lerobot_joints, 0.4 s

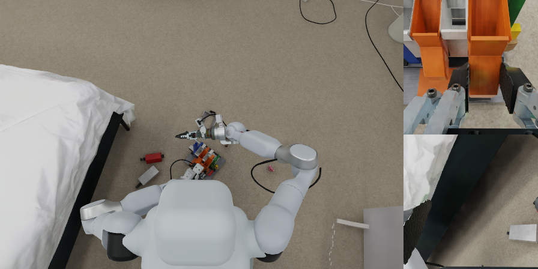R joints 4 56 -71 76 112 -21 -39, 452 113 341, -2 98 -19, 41 -17 -90, 100. L joints 46 -53 42 -103 -43 22 -26, 336 -27 123, 52 -47 -71, -64 -77 4, 28. Camera 43 -14 1495, 34 0 -94, 1 -100 0
{"right_j1.pos": 4.4, "right_j2.pos": 55.7, "right_j3.pos": -70.8, "right_j4.pos": 75.6, "right_j5.pos": 112.3, "right_j6.pos": -20.9, "right_j7.pos": -39.5, "right_grip.pos": 99, "left_j1.pos": 46.2, "left_j2.pos": -52.6, "left_j3.pos": 41.5, "left_j4.pos": -103.2, "left_j5.pos": -43.1, "left_j6.pos": 21.8, "left_j7.pos": -25.8, "left_grip.pos": 28}

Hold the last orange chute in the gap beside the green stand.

{"right_j1.pos": 4.4, "right_j2.pos": 55.7, "right_j3.pos": -70.8, "right_j4.pos": 75.6, "right_j5.pos": 112.3, "right_j6.pos": -20.9, "right_j7.pos": -39.5, "right_grip.pos": 100, "left_j1.pos": 47.4, "left_j2.pos": -55.0, "left_j3.pos": 41.5, "left_j4.pos": -102.9, "left_j5.pos": -42.3, "left_j6.pos": 23.3, "left_j7.pos": -30.7, "left_grip.pos": 15}
